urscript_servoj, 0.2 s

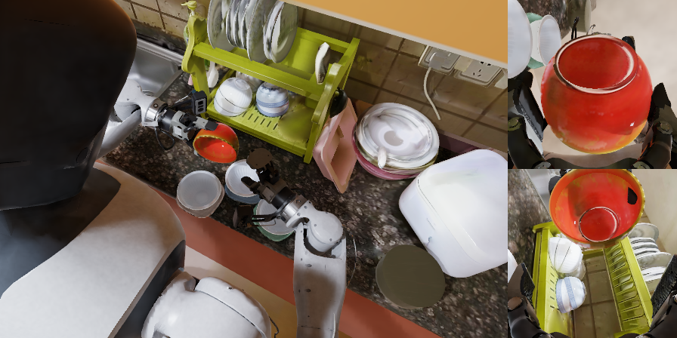R joints -86 -49 78 -111 -132 -7 -53, 350 -78 192, 24 96 12, 11 -16 98, 119. L joints 73 -68 -79 -112 -18 27 -66, 365 22 207, 14 -97 -18, 4 -18 98, 101. Camera 10 -297 850, 44 25 -86, 50 -87 0
servoj([-1.5042, -0.8482, 1.3546, -1.9354, -2.2995, -0.1145, -0.9181]) # right
rq_move(3) # right
servoj([1.2755, -1.1814, -1.3747, -1.9585, -0.3070, 0.4767, -1.1450]) # left
rq_move(41) # left

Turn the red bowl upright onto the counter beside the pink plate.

servoj([-1.4695, -0.8565, 1.3288, -1.9204, -2.3262, -0.0963, -0.9314]) # right
rq_move(2) # right
rq_move(84) # left
